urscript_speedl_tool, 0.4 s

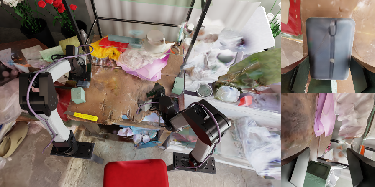R 109 787 448, -38 29 88, -11 -96 27, 72. L -331 815 524, 0 92 38, 100 1 -3, 72. Camera 864, 2 88 47, 100 -2 0

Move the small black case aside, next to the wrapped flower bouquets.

speedl(in_tool([0.000, -0.001, 0.000, 0.00, 0.00, 0.00]), a=5) # right
rq_move(42) # right
speedl(in_tool([-0.014, -0.022, 0.041, -0.04, 0.01, 0.04]), a=5) # left
rq_move(83) # left
